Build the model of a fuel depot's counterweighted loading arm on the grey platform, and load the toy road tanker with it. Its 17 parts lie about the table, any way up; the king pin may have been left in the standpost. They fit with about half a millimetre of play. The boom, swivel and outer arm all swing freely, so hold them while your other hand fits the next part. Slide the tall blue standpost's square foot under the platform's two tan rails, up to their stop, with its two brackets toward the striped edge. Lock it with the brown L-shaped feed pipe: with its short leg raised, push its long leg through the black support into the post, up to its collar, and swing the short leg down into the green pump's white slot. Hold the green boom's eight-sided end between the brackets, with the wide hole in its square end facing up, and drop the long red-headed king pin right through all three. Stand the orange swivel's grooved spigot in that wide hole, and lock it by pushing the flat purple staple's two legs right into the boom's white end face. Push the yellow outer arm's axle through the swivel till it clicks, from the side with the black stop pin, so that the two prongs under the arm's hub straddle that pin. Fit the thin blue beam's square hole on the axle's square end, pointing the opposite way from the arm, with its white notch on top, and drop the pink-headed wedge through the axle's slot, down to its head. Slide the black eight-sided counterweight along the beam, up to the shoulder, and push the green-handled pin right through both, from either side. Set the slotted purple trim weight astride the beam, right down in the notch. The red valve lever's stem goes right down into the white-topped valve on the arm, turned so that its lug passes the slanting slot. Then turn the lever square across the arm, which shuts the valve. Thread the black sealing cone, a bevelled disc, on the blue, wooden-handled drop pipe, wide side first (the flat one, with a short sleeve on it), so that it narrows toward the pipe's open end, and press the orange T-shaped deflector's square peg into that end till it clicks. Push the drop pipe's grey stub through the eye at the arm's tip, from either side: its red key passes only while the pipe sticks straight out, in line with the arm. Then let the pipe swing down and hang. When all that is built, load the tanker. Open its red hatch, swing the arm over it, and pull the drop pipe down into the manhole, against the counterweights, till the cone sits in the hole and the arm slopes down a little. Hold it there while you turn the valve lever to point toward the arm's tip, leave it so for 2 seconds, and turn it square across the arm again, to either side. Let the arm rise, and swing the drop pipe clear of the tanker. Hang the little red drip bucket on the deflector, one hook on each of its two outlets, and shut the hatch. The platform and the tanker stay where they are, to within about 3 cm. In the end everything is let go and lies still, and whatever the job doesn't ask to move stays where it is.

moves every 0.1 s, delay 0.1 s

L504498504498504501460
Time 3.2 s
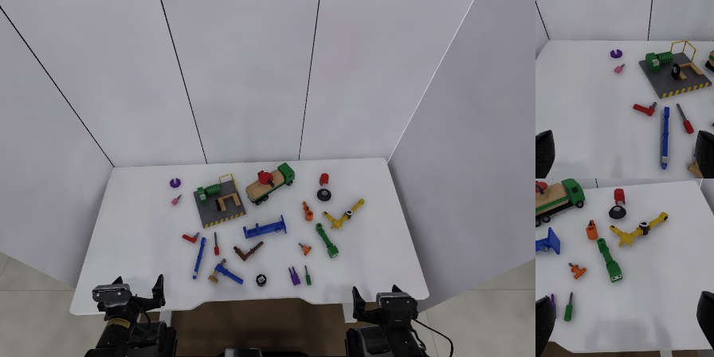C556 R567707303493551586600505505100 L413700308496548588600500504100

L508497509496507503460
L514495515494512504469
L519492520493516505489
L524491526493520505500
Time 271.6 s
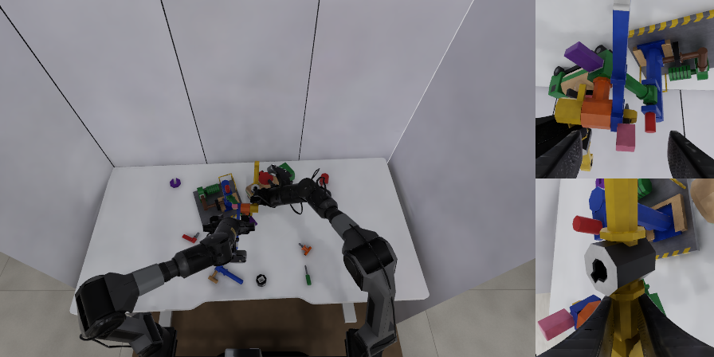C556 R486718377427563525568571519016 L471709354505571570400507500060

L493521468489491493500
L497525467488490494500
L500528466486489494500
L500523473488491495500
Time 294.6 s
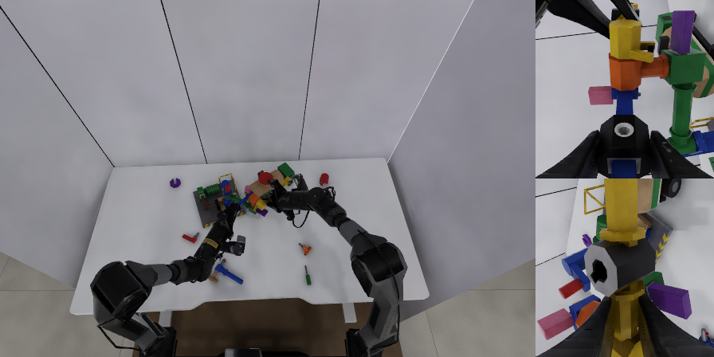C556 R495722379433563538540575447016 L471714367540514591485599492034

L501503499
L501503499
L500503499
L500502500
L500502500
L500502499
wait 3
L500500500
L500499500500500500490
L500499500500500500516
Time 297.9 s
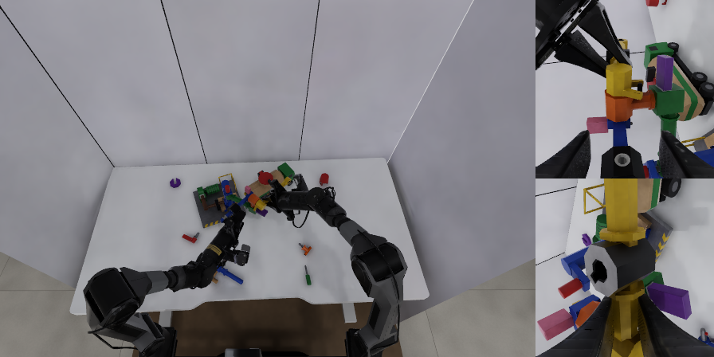C556 R495722379433563538541575447016 L478716360548521585482597486048

L542516494489512504500
L543517491489513505500
L543518489488513506500
L539517489489512506500
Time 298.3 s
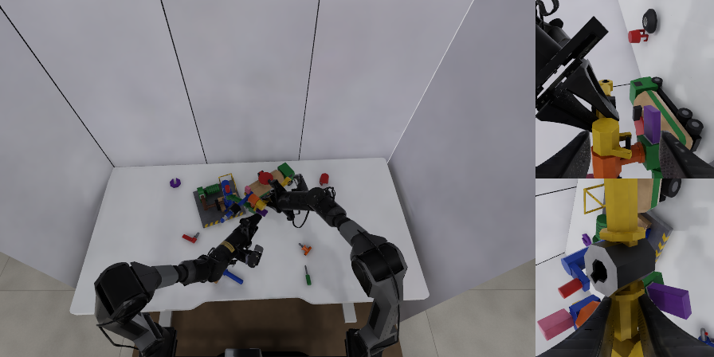C556 R495722379433563538541575447016 L492721358558533574474594478048

L539518487489512507491
L540518485489513508491
L534516486490511507495
L532516484491511508500
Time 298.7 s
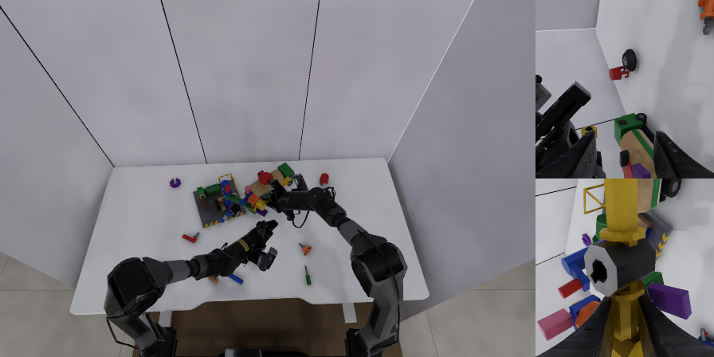C556 R495722379433563538541575447016 L503725355564543564466590473040

L532518483490512509500
L535520479490513512500
L537522476489514514500
L526517480492511511500
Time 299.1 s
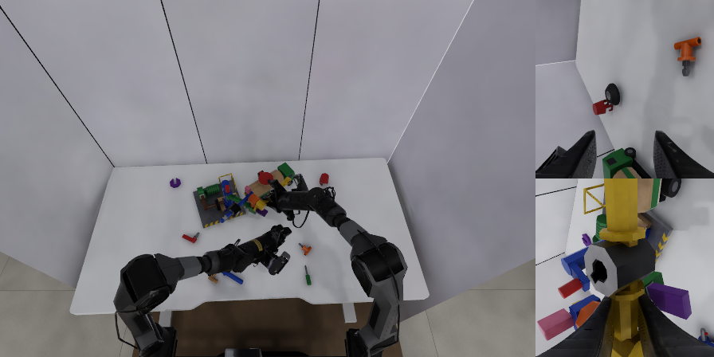C556 R495722379433563538541575447016 L515731349566557549451582471040

L525518479491511511500
L526519476490511513500
L521515479492509511500
L519516476493509513500
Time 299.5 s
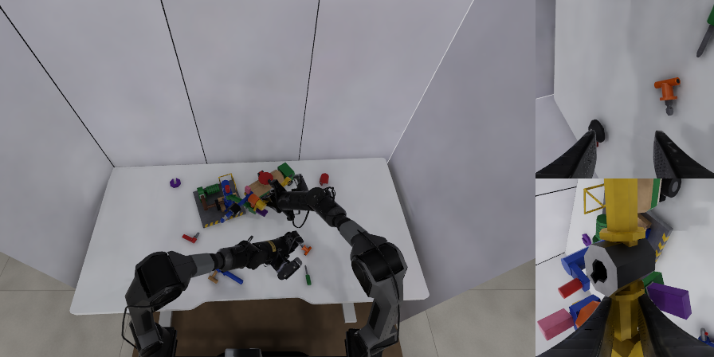C556 R495722379433563538541575447016 L522735344565566537441575470040

L519518474493510516500
L520520471492512518500
L518521469491513520500
L513520469492512521500
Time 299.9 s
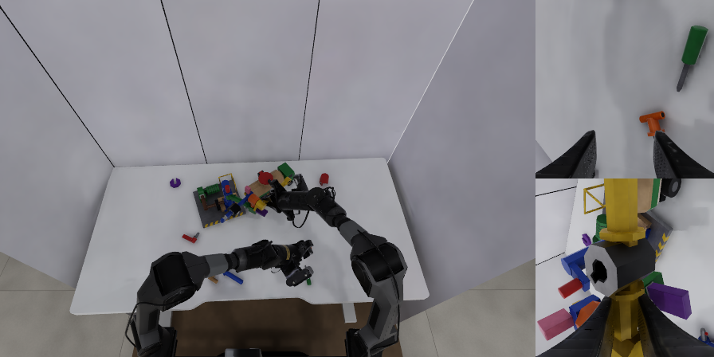C556 R495722379433563538541575447016 L529740337557578526426562475040

L509519470493511521500
L504513478495507515500
L500511481497507516500
L499511482498506516500
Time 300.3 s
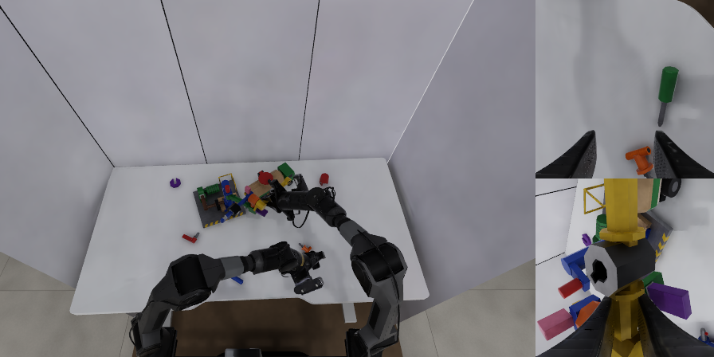C556 R495722379433563538541575447016 L533746330542589515412544481040

L498508484498505514500
L497508485498504514500
L496506487499503513500
L496505488499503512500
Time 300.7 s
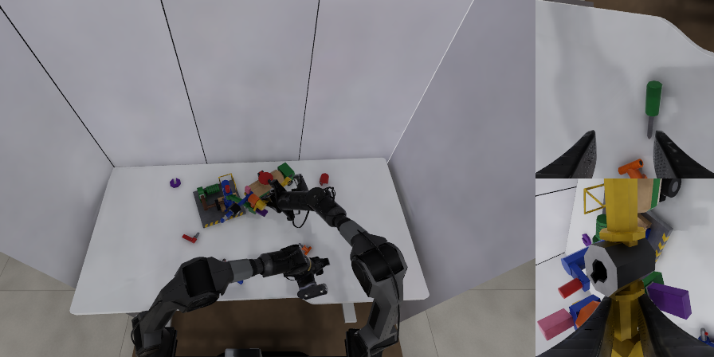C556 R495722379433563538541575447016 L533748326530594513406532485040

L494505488499503512500
L494504488499503513500
L494504489499502512500
L493503489500502512500
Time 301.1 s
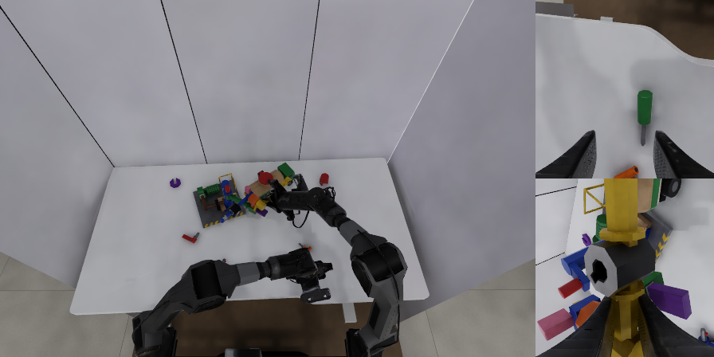C556 R495722379433563538541575447016 L533750323521597513403522489040

L492502490500501511500
L493501493500501509500
L494500494500501506500
L496500496499500504500
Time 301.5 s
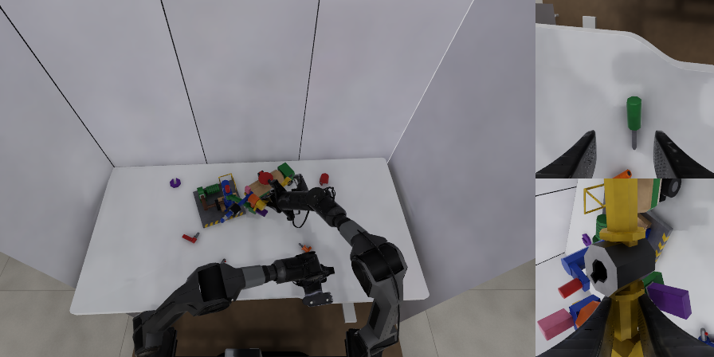C556 R495722379433563538541575447016 L532750322514598514402515490040

L496500496
L497500496
L496500496
L497500496
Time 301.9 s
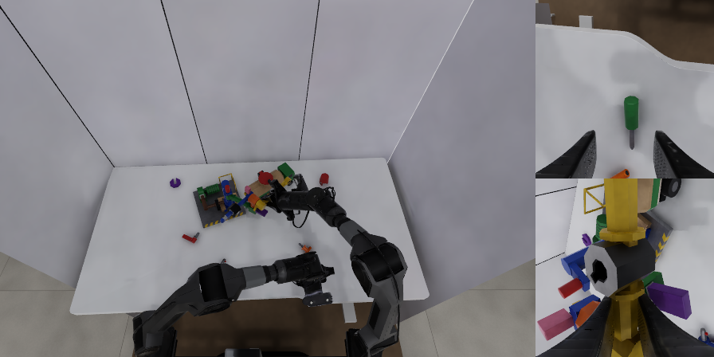C556 R495722379433563538541575447016 L532750322512598514401513490040

L498500497
hold
hold
hold
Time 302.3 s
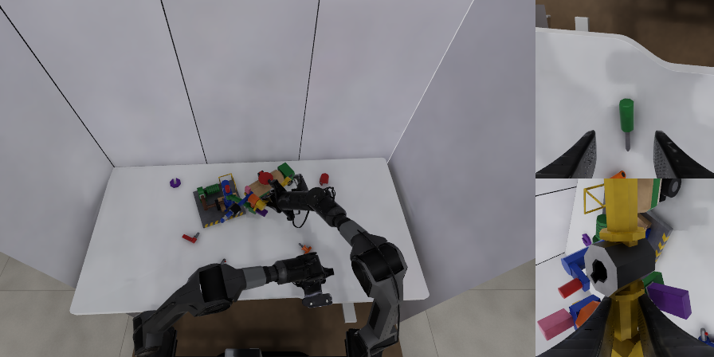C556 R495722379433563538541575447016 L531750321510599513401512490040

hold
L501509502500500499488
L502518503499500499488
L502517503499499500494
L501520504
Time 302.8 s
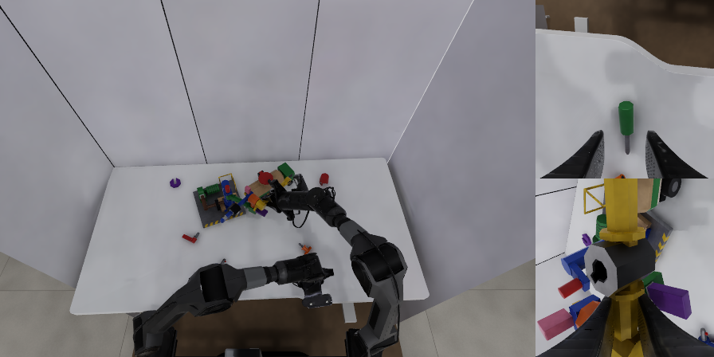C556 R495722379433563538541575447016 L531752321510599513401511490029

L501519504
L502517505
L501513505
L500512505
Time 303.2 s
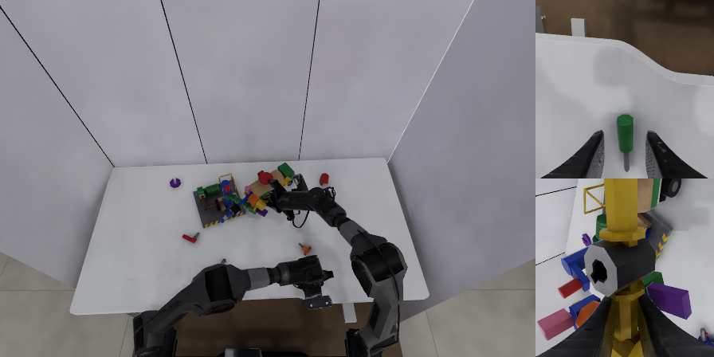C556 R495722379433563538541575447016 L532757321509599513401511490028

L500511505
L500512505
L500511504
L500511504
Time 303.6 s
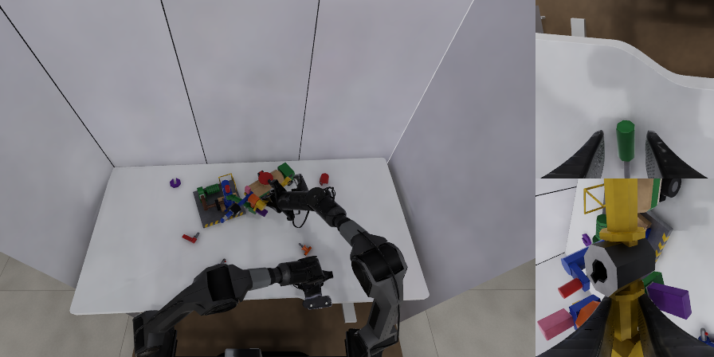C556 R495722379433563538541575447016 L532760322509599513401511490028

L500511504
L500510505
L499507505
L499505504
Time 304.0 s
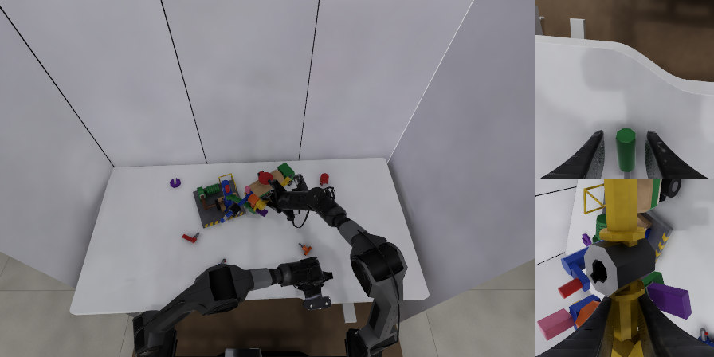C556 R495722379433563538541575447016 L532763322509599512401511490028

L499503504
L499503504
L499503504
L499503503
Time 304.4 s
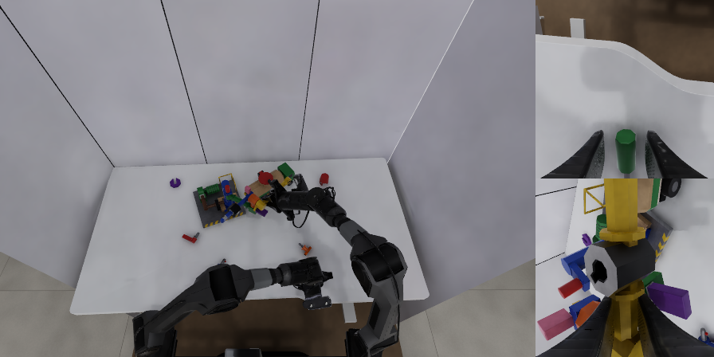C556 R495722379433563538541575447016 L532763322510599512401511490028

L499502502
hold
hold
hold
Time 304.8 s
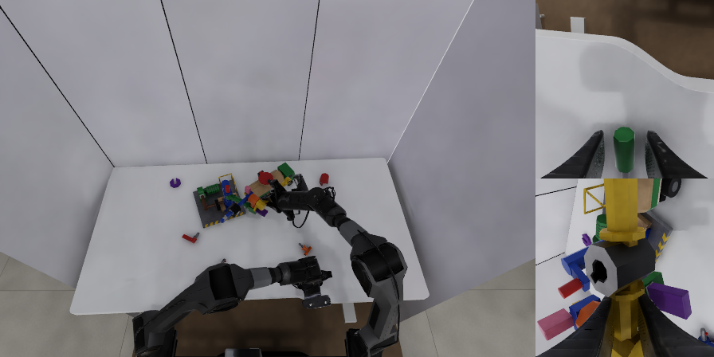C556 R495722379433563538541575447016 L532763323510599513401511489028

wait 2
L502500498500501499500
L503500496
L503500497
L502499497
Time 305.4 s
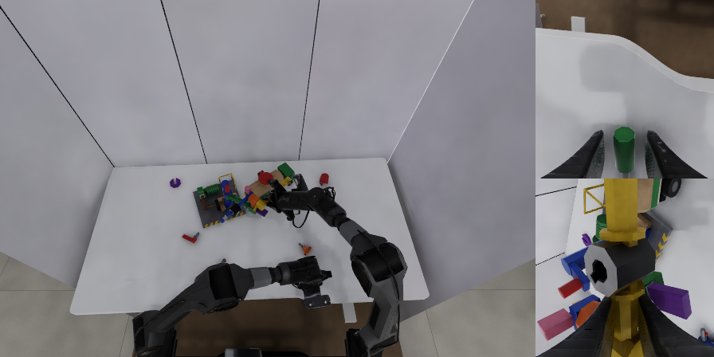C556 R495722379433563538541575447016 L532764323510599513401512489028

L502499497500501500481
L502499497500501500481
L502499497500501499490
L502499497
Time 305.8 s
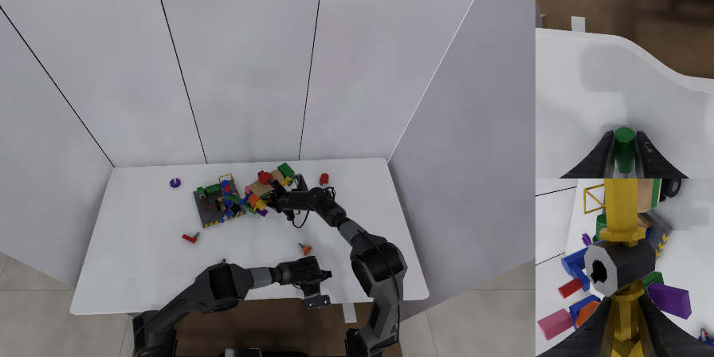C556 R495722379433563538541575447016 L532764323510599513401512489014

L502499497
L501499497
L501499497500500500486
L500499498
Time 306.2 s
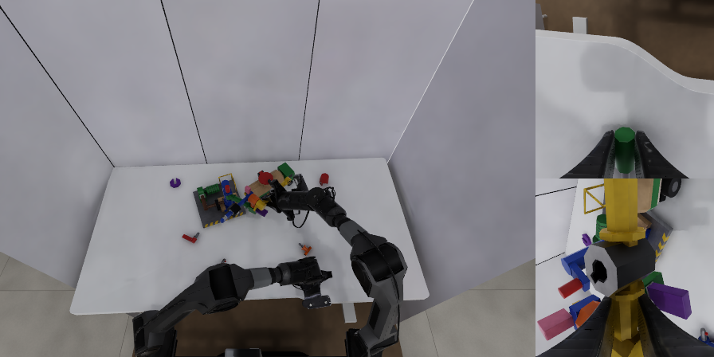C556 R495722379433563538541575447016 L533764323511599513401513489013

hold
hold
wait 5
L499490501
L499480500
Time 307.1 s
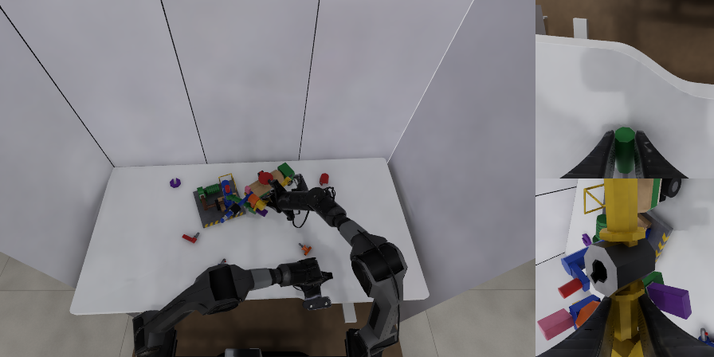C556 R495722379433563538541575447016 L533764322511599513401513489013

L498469509502498499490
L498460517504496498490
L497461524506493497490
L495465527507492496490
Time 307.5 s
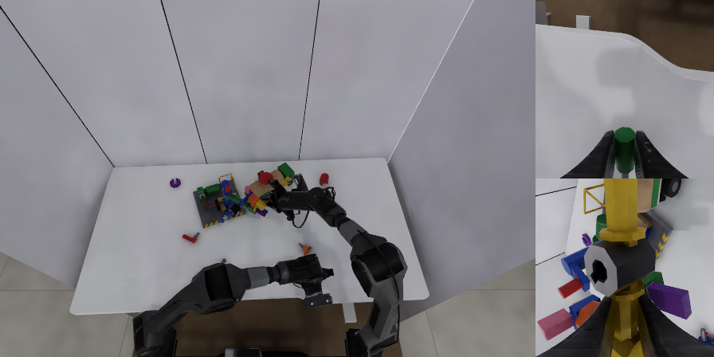C556 R495722379433563538541575447016 L533754324512598515402514487013

L490472523504490496490
L488477517501488496490
L484479512498486496490
L482480510497485496490
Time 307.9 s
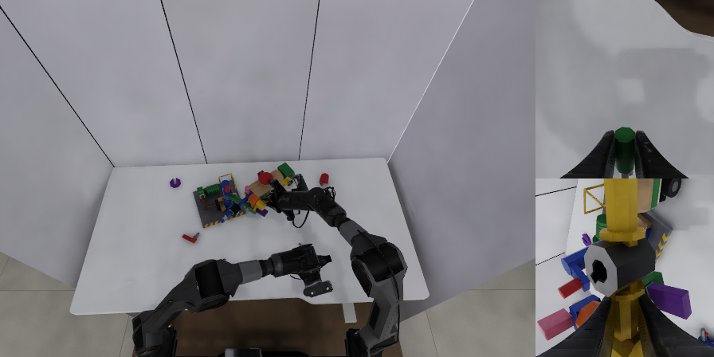C556 R495722379433563538541575448016 L530746330515597519405519477013

L481480508497485496490
L481479507497484495490
L481481508499486496490
L481483509501487496490
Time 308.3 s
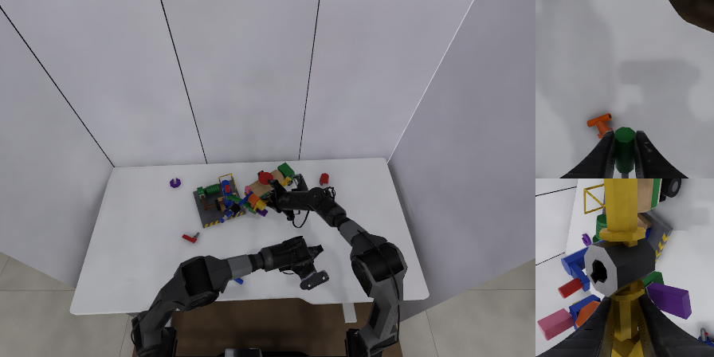C556 R495722379433563538541575448016 L524739333516597520411523459013

L477482512503487497490
L474479516505486497490
L470475521508484496490
L466472524510483495490
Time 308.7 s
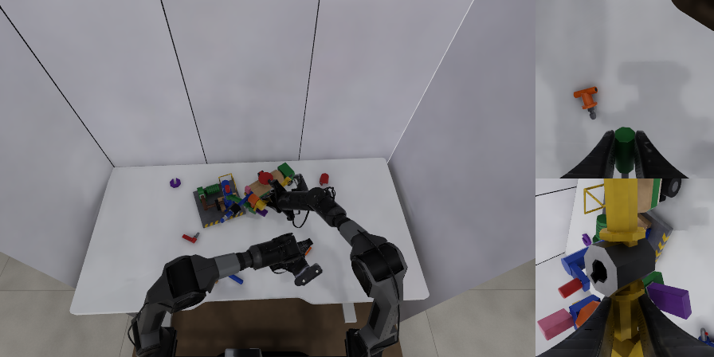C556 R495722379433563538541575448016 L517735335514596524418525449013

L464473525511483495490
L465474524512485495490
L470478522512487496490
L471478521512489497490
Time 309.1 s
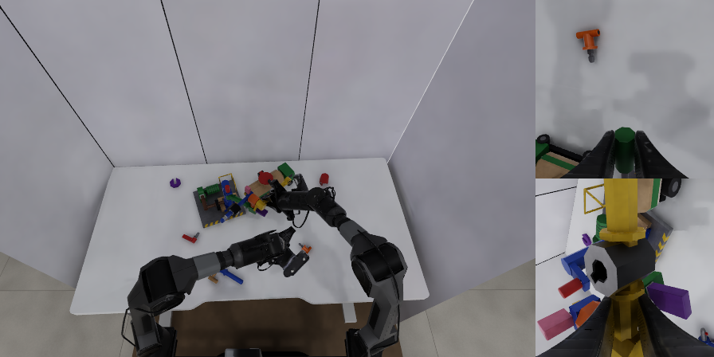C556 R495722379433563538541575448016 L503726342512592538431536437013

L472479520512490497490
L474481519512492497490
L479483516510493498490
L484487514508496498490
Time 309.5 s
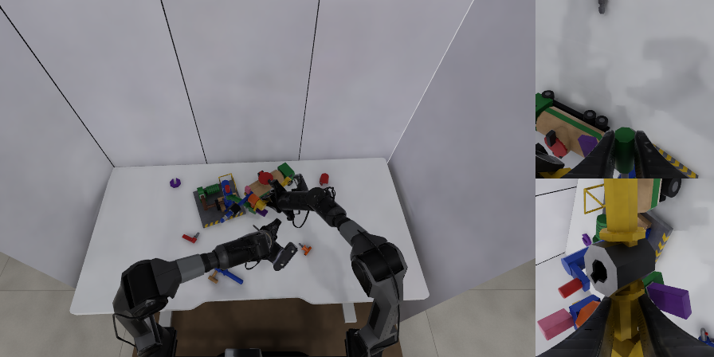C556 R495722379433563538541575448016 L496721346510587548437543435013

L487490513506497498490
L488492512504498499490
L491493511504499499490
L492494509503499499490
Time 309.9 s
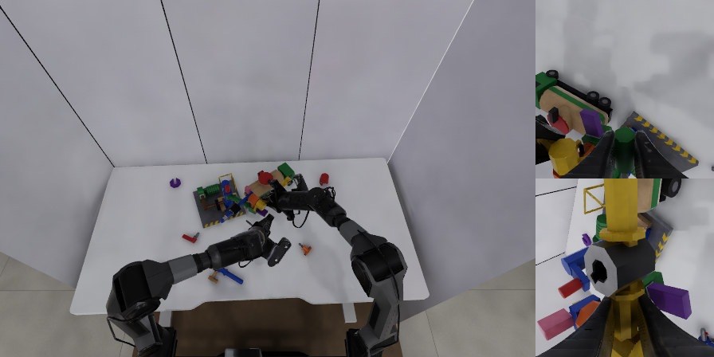C556 R495722379433563538541575448016 L491718350509584553441547435013

L493494509503500499490
L493494509503499498490
L493494509504500499490
L496494507503500499490
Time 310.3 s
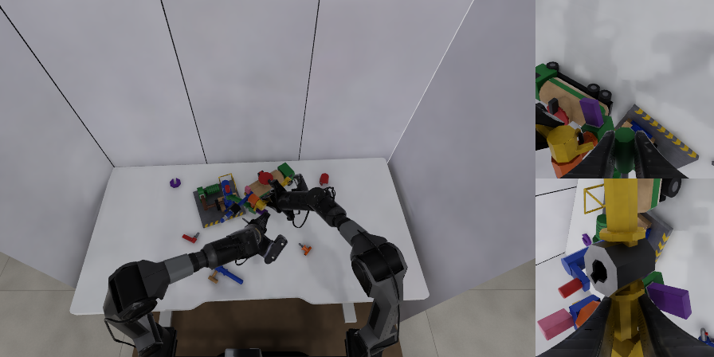C556 R495722379433563538541575448016 L488717351508584554442548435013

L498495506
L500496505
L501496504
L501497504
L501496504
L501497504
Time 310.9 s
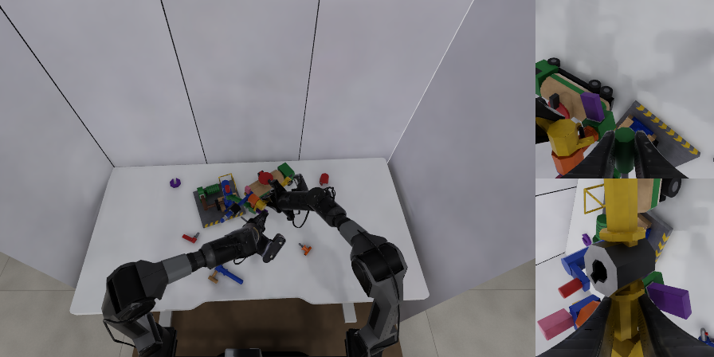C556 R495722379433563538541575448016 L488717352509583555442549435013

L501497502
L501498501
hold
hold
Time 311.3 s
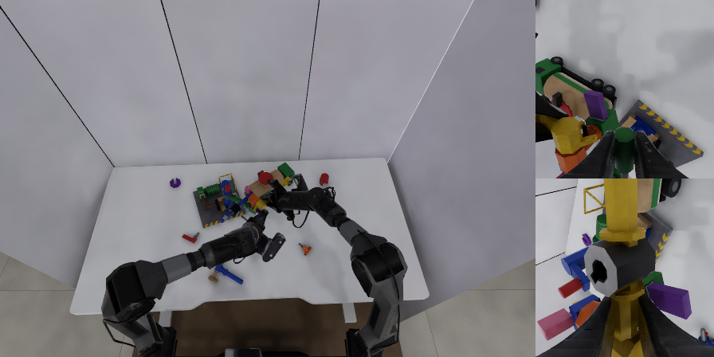C556 R495722379433563538541575448016 L488716353509582556442550436013

hold
L499499502500500499508
L497499503499500499500
L495499504
L495500503
L496501501
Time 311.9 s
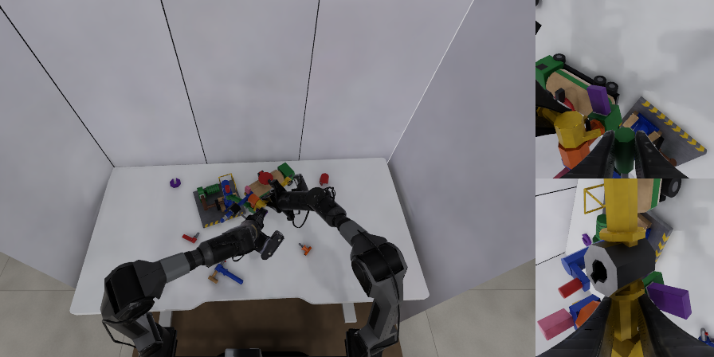C556 R495722379433563538541575448016 L486715354509582557442551436014

L497502501
L497502500
L496503500
L495503501
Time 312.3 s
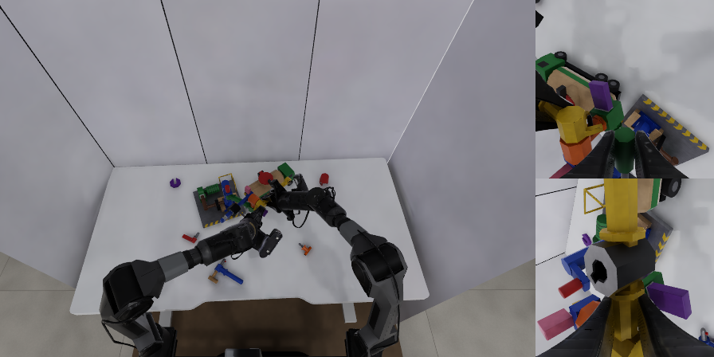C556 R495722379433563538541575447016 L486715355510582556442551436014

L494503501
L493504502
L491504503
L490504503
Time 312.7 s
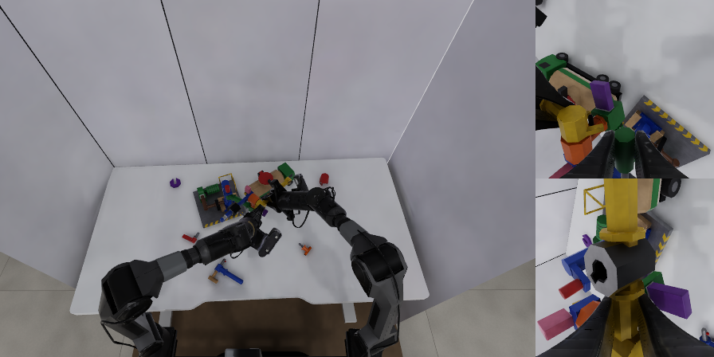C556 R495722379433563538540575447016 L486715356512582556442551437014

L489504504
L487504505
L485504507498498502500
L485505506499498502500
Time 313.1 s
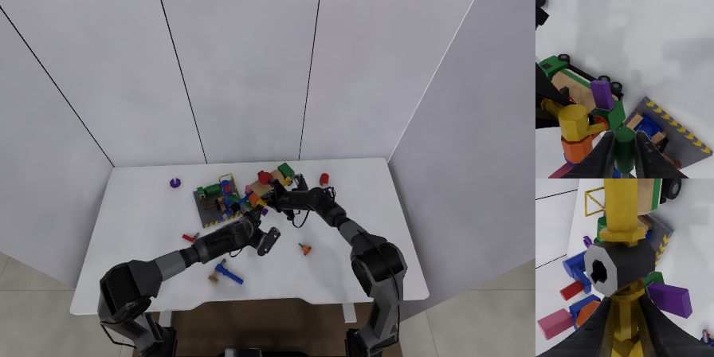C556 R495722380433563539540575447016 L485714356514582555442552437014

R499500498 L483505507499498503500
R499500498 L482505508499497504500
R499500498 L481506508499497504500
R499500498 L480506509498497504500
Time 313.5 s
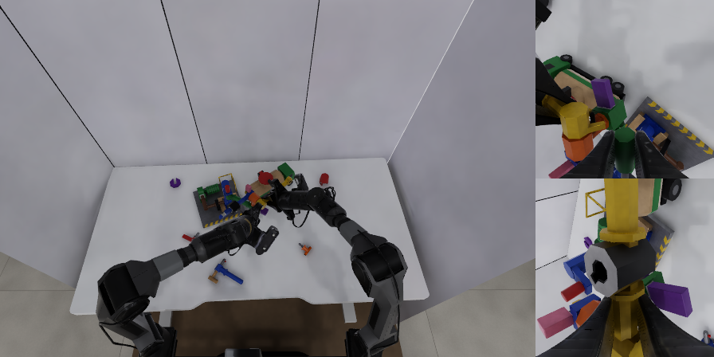C556 R495722380433563539539575447016 L485714357515582556442553438014

R498501498 L478505509498497504500
R499501498 L479505508498496504500
R499501498 L479505508499496504500
R499501498 L479505509499496504500
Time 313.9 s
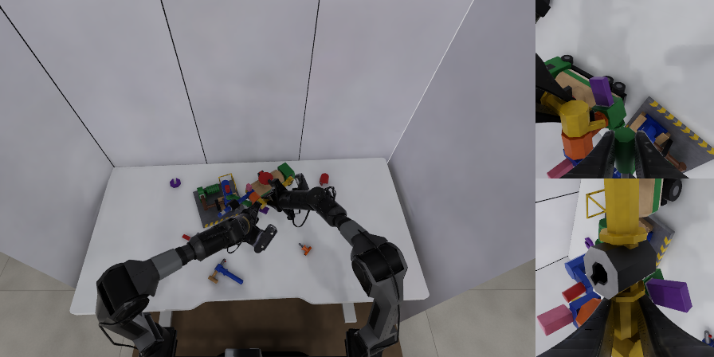C556 R495722380433563540539575446016 L484714358516582555442553438014

R499501498 L478505509499496505500
R499501498 L477504509499496505500
R499502498 L478504509499496505500
R499502499 L479504508499496505500
